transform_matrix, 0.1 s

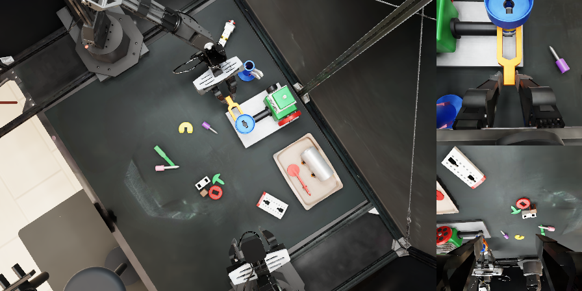R 43 -245 196, 10 56 -82, -99 16 -1, 67. L 215 104 61, -4 -55 -83, -100 5 2, 16. Camera 92 -31 1059, 2 3 -100, 84 -55 0
right matrix: -0.130 -0.986 0.102 0.043 -0.812 0.165 0.559 -0.245 -0.568 -0.010 -0.823 0.196; gripper: 0.067
left matrix: -0.030 -0.999 -0.038 0.215 -0.834 0.046 -0.551 0.104 0.552 0.015 -0.834 0.061; gripper: 0.016

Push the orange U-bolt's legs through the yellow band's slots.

right matrix: -0.129 -0.987 0.100 0.042 -0.812 0.163 0.560 -0.245 -0.569 -0.009 -0.823 0.196
left matrix: -0.032 -0.999 -0.035 0.215 -0.830 0.046 -0.555 0.099 0.556 0.011 -0.831 0.063; gripper: 0.000
